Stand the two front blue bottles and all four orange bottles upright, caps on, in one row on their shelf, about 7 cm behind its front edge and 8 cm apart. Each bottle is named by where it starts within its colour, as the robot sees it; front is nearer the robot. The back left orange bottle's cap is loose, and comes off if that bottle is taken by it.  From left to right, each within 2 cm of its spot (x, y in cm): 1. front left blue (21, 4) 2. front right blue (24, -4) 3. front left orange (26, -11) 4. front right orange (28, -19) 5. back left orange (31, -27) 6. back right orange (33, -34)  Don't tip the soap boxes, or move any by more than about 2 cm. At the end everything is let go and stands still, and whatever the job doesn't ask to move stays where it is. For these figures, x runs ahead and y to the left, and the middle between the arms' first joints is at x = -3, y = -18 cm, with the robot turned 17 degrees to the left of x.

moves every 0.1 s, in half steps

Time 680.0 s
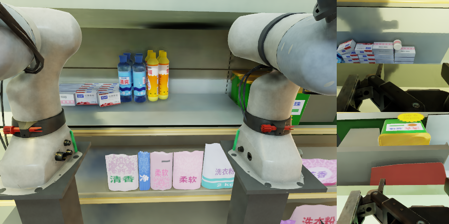C523 R619492428498586551400501495088e563495307 L360497411497588547400501491088e436491301

L518492501494504502493
L534484502488506501493
L572472504478514503481e513454515
L602458508470518504487e515440521
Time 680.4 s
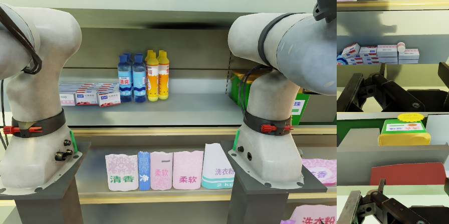C523 R619492428498586551400501495088e563495307 L366496411498590543400501495075e436490301

L632452506463524508485
L650452505459528509500
L664458506463534510500
L672464505467536508500
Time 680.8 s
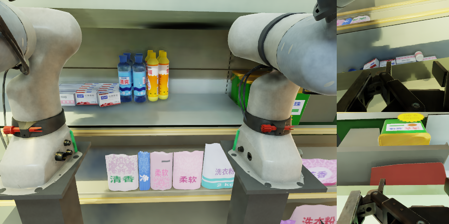C523 R619492428498586551400501495088e563495307 L389491412498596527401495510066e437485303

L676474503474536506500e480474503
L678480501480536507500e476480501
L678488499486536507500
L679496497488536507500
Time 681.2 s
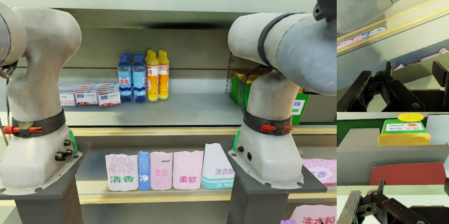C523 R619492428498586551400501495088e563495307 L416489413498598518405493530066e435484302

L681504497494540508500
L681510497498542508500
L672520499505544512500e437498488
L664526500511546515500e429498490
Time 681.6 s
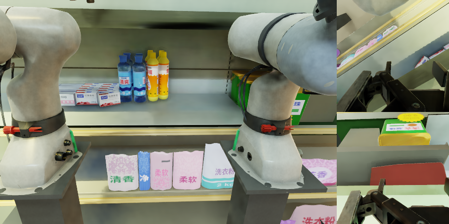C523 R619492428498586551400501495088e563495307 L443492413496598518415487550066e430485301

L648534503519550517500
L636542504523550519500
L618552507527552524500
L606562511532556528500e406520492
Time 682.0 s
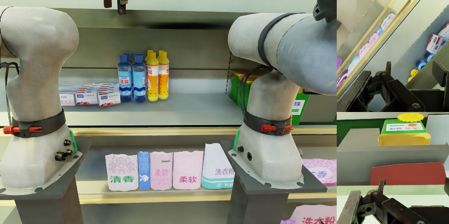C523 R619492428498586551400501495088e563495307 L464497413490595531433470568066e420487299

L589570514536558534500e400520496
L579576511538560538500
L567576510535558544500
L559572516535556548500e427498507
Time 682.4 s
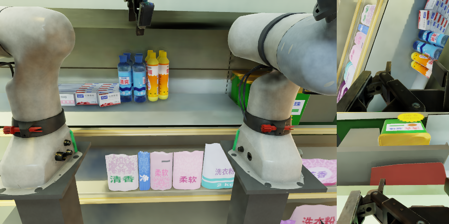C523 R619492428498586551400501495088e563495307 L477508414482583553462445574066e408491299

L551566525535552552500e451484511
L546562531534548558500
L542556537532544564500
L542552541532540566500
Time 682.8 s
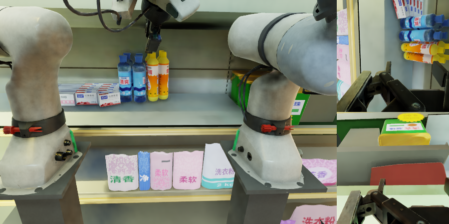C523 R619492428498586551400501495088e563495307 L485517417476565572498425566066e404492299

L539544549532536570500e536470502
L537538554532534572500e550476501
L536534562529528574500
L538532568527524576500
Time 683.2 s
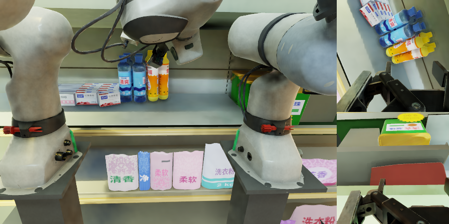C523 R619492428498586551400501495088e563495307 L489523423470543585530420551066e409492298

L537526578523518580500
L537522586521514581500
L532518596517510583500
L528516602515506583500
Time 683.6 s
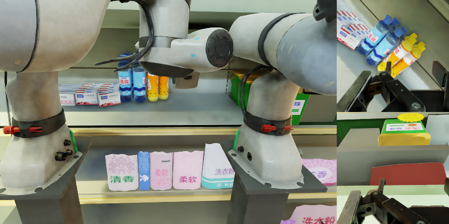C523 R619492428498586551400501495088e563495307 L494529437465516592567436537066e427496298

L523514614511502583500e644522529
L518510621509498583500e648528541
L516510631505496578500
L513514639501494574500
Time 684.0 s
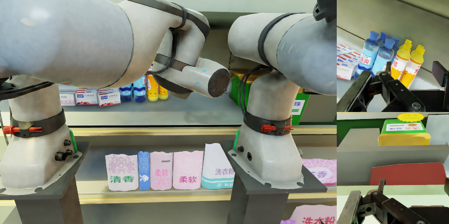C523 R619492428498586551400501495088e563495307 L495533454461498592587466537066e449499304

L510516653500494566500
L508514667502494560500e648566597
L508512667505496550500e638568605
L506514661505498540500
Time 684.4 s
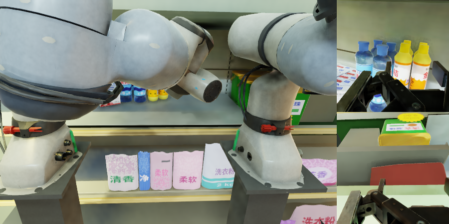C523 R619492428498586551400501495088e563495307 L494538478458491590590490541066e470504318

L509512637506500530500
L511504617508502525500e575550589
L515496585509502521500e552534569
L516494563509502513500
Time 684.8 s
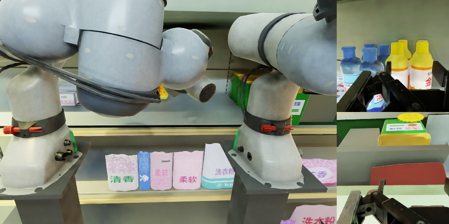C523 R619492428498586551400501495088e563495307 L493541495456486589590499544066e483508332

L516492537507504508500
L513488521508506506500
L509486509510506507500e502514502
L508486504510506505500e500514498
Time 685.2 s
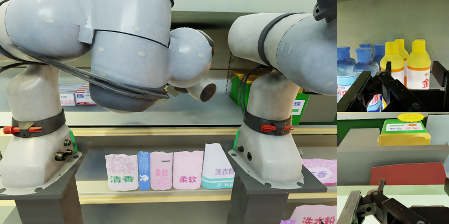C523 R619492428498586551400501495088e563495307 L494542498456486589590501544066e485508335

L506486504508504504500
L504486504508504504500
L504488504506502502500
L502488504506502502500
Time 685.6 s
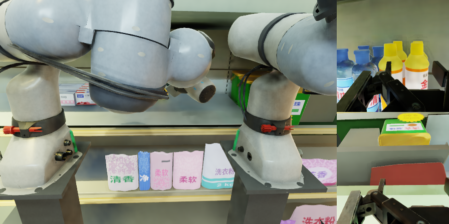C523 R619492428498586551400501495088e563495307 L494541498458484589590501543066e485509335

L502490504
L502492502
L502494502
L502496500
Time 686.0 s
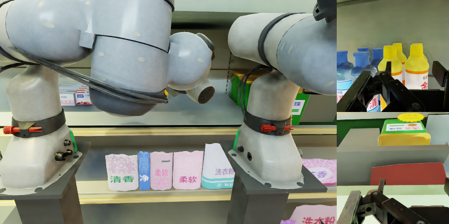C523 R619492428498586551400501495088e563495307 L494540499458482589591501543066e485510335

hold
hold
hold
hold
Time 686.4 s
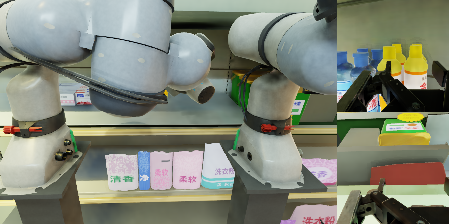C523 R619492428498586551400501495088e563495307 L495540499458482589591501542066e485510335

hold
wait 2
L499498514502500500491
L498496528504500502491
L497492554508496504479e529506552
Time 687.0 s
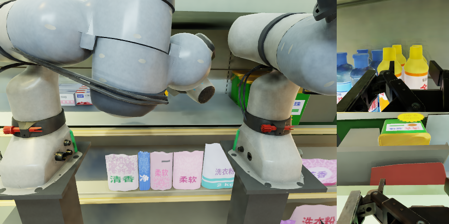C523 R619492428498586551400501495088e563495307 L494539500458481589590501543056e486510337

L497490576512494507488e539510577
L499492584516488507489
L499494584516484505500
L500496572516482507500e540502603
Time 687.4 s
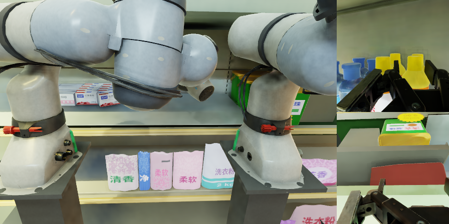C523 R619492428498586551400501495088e563495307 L493536510454473584588500548045e491512348

L500498558515480509500e532496596
L495504546512480505500
L490508537506484500500
L490506527502488500500
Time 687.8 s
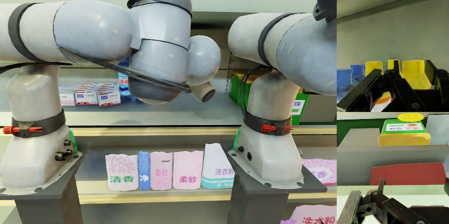C523 R619492428498586551400501495088e563495307 L492535518448465578583499556045e495513359

L489506521500492500500e511462545
L489506517498494500500e508458539
L489512513496496498500
L488512507492494494500
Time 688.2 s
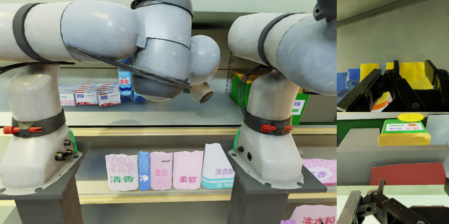C523 R619492428498586551400501495088e563495307 L491535520448461576583501556045e496513363

L490510503493494492500e505452520
L492510500493494492500
L492510498493496490500
L492512500493496490500
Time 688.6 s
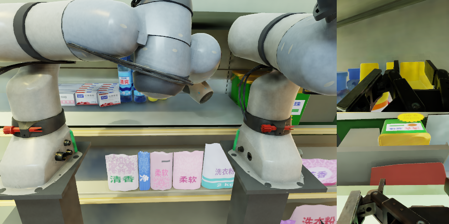C523 R619492428498586551400501495088e563495307 L491535521448461576582501557045e496511364

L492508500493496492500
L494504500495496492460
L498502500496498494460
L500500500498500498460
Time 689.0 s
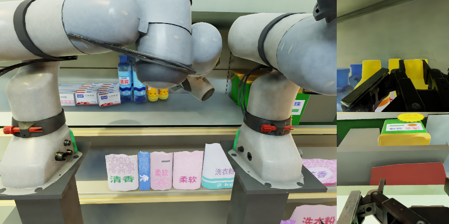C523 R619492428498586551400501495088e563495307 L490536521445466576581499559029e496507366

L502500498500500500471
L502500498502500502471
L504500498502502502471
L504500498
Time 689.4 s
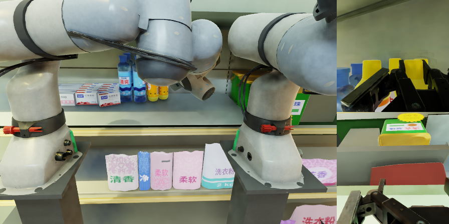C523 R619492428498586551400501495088e563495307 L490536521444466576581499559029e497505366

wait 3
L504496498
L502490500
L502484500
L500478500e500480500
L500478500e500480500
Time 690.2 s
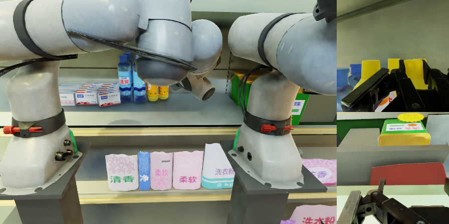C523 R619492428498586551400501495088e563495307 L491536521446466577582500558029e496505366

L498478500
L494478500
L492480500
L492480500
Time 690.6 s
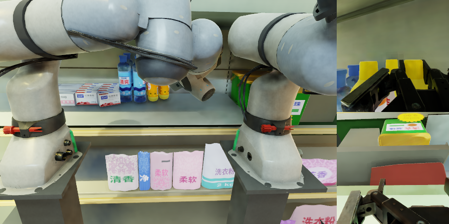C523 R619492428498586551400501495088e563495307 L492535521447465577582500557029e496505366

L490482499
L488484499
L490490501
L494494500
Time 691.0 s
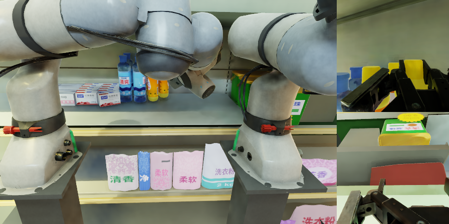C523 R619492428498586551400501495088e563495307 L490533521445466576581499558029e496502366

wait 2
L504500500
L504500500
L513500491
L521500483500504502490
L529500484500512502490
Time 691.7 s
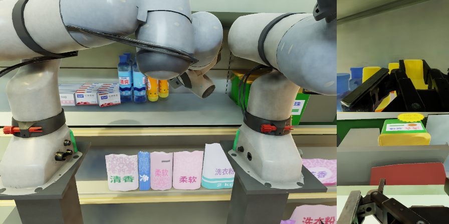C523 R619492428498586551400501495088e563495307 L491533520446466577582499558029e496502365

L533500486500518502490
L530502496500528500490
L524502505500536498490
L516500507500540498490e492514461
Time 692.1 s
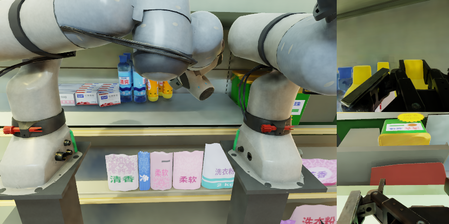C523 R619492428498586551400501495088e563495307 L496534520457467584589500546029e495502361

L510496505502540500490e493522459
L506496492504536500490
L505496480504532500490
L504494464504528500490e484524441
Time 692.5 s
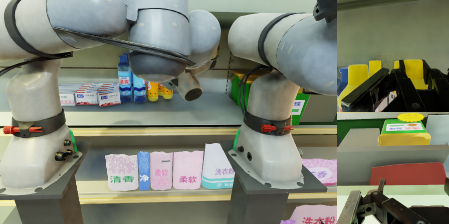C523 R619492428498586551400501495088e563495307 L497534519472468590595500530029e494501356

L505490450506528500490e480522433
L498490430506524500490
L489490415504518500490
L487490423504514498490
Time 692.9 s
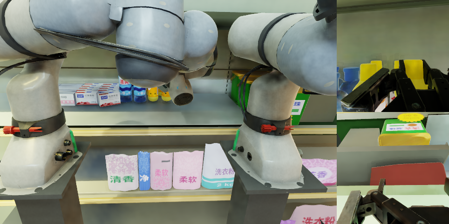C523 R619492428498586551400501495088e563495307 L497534510482467593598501519029e491501347

L479490421504510498490
L471490420502506498490e459482425
L465494420e456476429
L455496415
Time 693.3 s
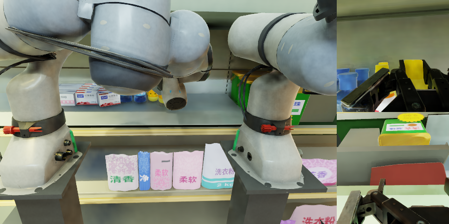C523 R619492428498586551400501495088e563495307 L494533499486466593599502515029e485500335

L447498413500496496490
L441496412500494494490
L431496414500490492490
L423498417500486492490
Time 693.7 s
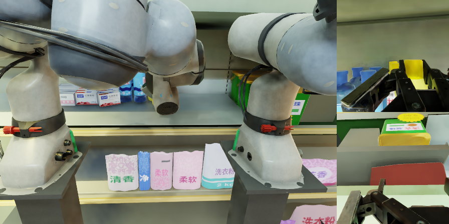C523 R619492428498586551400501495088e563495307 L487533487487466593599502515029e477496326

L421498421502484492490
L417498425502480496490
L414496427500480498490
L416496429500480498490
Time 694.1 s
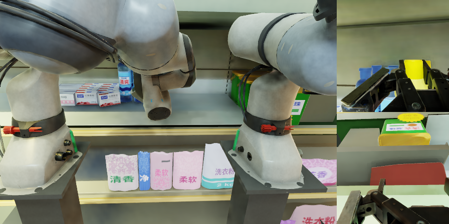C523 R619492428498586551400501495088e563495307 L477533477482465592598501520029e470489320

L412496430500478498490
L410498428500478498490
L412498432500478498490
L410498432500478498490
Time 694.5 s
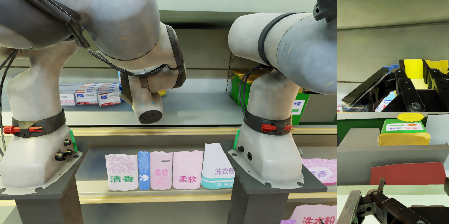C523 R619492428498586551400501495088e563495307 L465533469475465590596500527029e463482317

L414498435500478498490
L424500441500480498490
L433502448500482500490
L443504454500484500490
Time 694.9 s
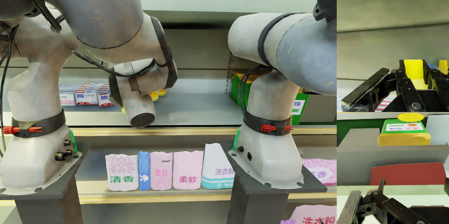C523 R619492428498586551400501495088e563495307 L456533462469466589594500533029e457476316

L450504459500486500490
L460502465500488500490
L468504468502488500490e488474505
L472504470502490500490e492478507
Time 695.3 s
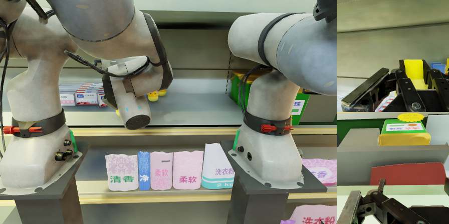C523 R619492428498586551400501495088e563495307 L451534459467466588594500535029e455472316

L472506472502490500490
L473506476502490498490
L477510481502490498490
L481514485502490498490
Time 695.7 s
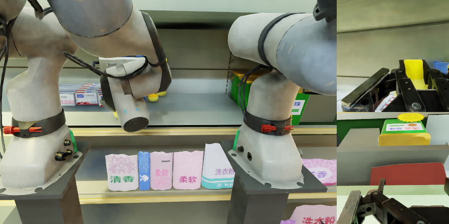C523 R619492428498586551400501495088e563495307 L450535457467466588593501536029e454470317

L483516487504492498490
L485512489504492496490
L487508489504492496490e515504509
L489508491504492494490e514502507
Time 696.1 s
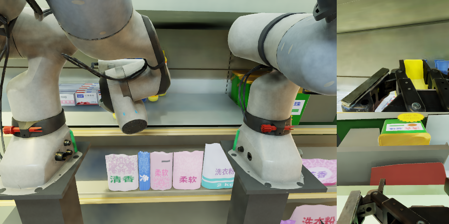C523 R619492428498586551400501495088e563495307 L449536456467466588593502536029e455471317

L491508491504492494490
L491508491502492494490
L493508492502492494490
L495508492502494494490
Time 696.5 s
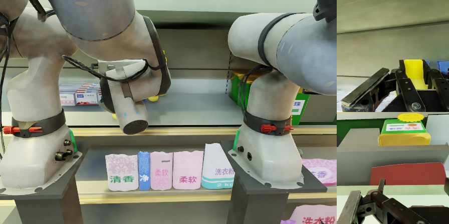C523 R619492428498586551400501495088e563495307 L448536456465465587593501538029e456471317

L496508494
L500508496
L500508498
L502508498
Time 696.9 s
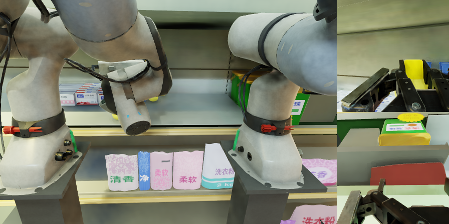C523 R619492428498586551400501495088e563495307 L448536455463464586592499540029e456471318

L502508500
L502508500
L502508500496500500516
L502508500496500500516
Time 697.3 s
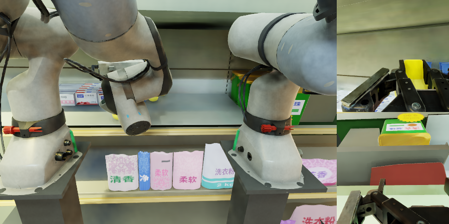C523 R619492428498586551400501495088e563495307 L448536455463464586592499539032e456471318

L502508500496500500516
L500506500498500500510
hold
L496498502
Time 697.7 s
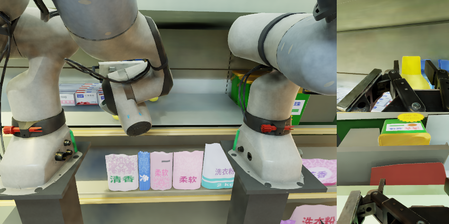C523 R619492428498586551400501495088e563495307 L448537455463466586592499539045e456471318

L496496504
L498496502
L498496502
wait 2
L507496486
L516496471
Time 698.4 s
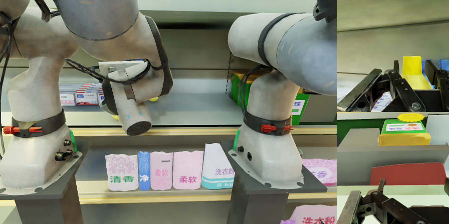C523 R619492428498586551400501495088e563495307 L448537455462466586592499540045e456470318

L531496460500502502500
L547496449
L559496458496504502500
L562496468496504502500e479466509
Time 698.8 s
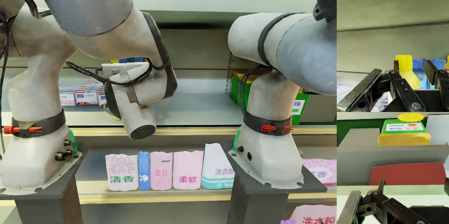C523 R619492428498586551400501495088e563495307 L453538451464466587593498538045e453469317

L564494494494504502506
L569490516494502502506
L567486544494502502512
L566486564494502504507
